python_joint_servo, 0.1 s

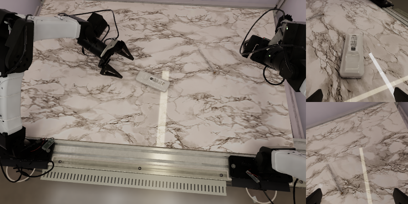R joints 6 69 46 -16 1 20, 361 -369 173, 78 6 -63, -13 -96 -26, 94. L joints -25 132 91 -43 64 79, 336 87 54, -32 -84 -43, -94 32 7, 94. Camera -104 -57 716, 41 4 -91, 8 -100 0
right.servo_j([0.101, 1.205, 0.800, -0.273, 0.011, 0.341])
right.gripper.move(0.094)
left.servo_j([-0.433, 2.306, 1.583, -0.756, 1.124, 1.376])
left.gripper.move(0.094)

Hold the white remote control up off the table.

left.servo_j([-0.452, 2.341, 1.622, -0.701, 1.195, 1.370])
